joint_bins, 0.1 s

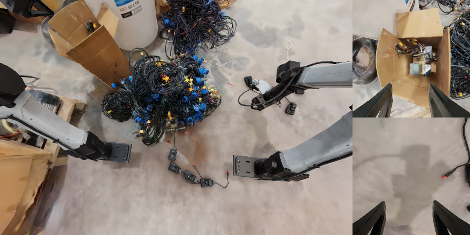R joints -10 118 57 -30 0 -43, 307 -376 111, -2 1 -100, 56 -83 -2, 62. L joints 25 116 133 -80 18 65, 435 472 465, 52 -10 -85, -61 -74 -29, 50. Camera 49 -2 738, 23 7 -97, 10 -99 -4

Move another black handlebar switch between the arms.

122 136 138 126 127 117 161 128 128 128 128 128 128 130
